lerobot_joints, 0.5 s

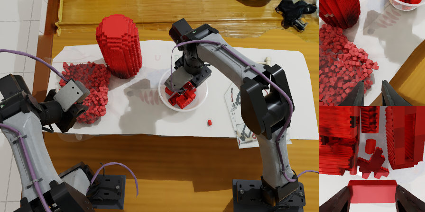R joints 34 129 105 -66 0 -101, 359 -32 56, 0 0 -100, 70 71 0, 47. L joints 33 63 50 -69 39 77, 210 287 173, 44 -47 -77, -72 -69 1, 19. Camera -47 50 933, 33 2 -94, 4 -100 -1
{"right_j1.pos": 34.0, "right_j2.pos": 128.9, "right_j3.pos": 104.7, "right_j4.pos": -65.8, "right_j5.pos": 0.3, "right_j6.pos": -101.2, "right_grip.pos": 52, "left_j1.pos": 33.4, "left_j2.pos": 63.3, "left_j3.pos": 49.9, "left_j4.pos": -68.8, "left_j5.pos": 39.0, "left_j6.pos": 76.6, "left_grip.pos": 21}

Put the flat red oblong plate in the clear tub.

{"right_j1.pos": 33.7, "right_j2.pos": 130.3, "right_j3.pos": 102.4, "right_j4.pos": -62.7, "right_j5.pos": 0.1, "right_j6.pos": -102.1, "right_grip.pos": 3, "left_j1.pos": 33.4, "left_j2.pos": 63.3, "left_j3.pos": 49.9, "left_j4.pos": -68.8, "left_j5.pos": 39.0, "left_j6.pos": 76.6, "left_grip.pos": 21}
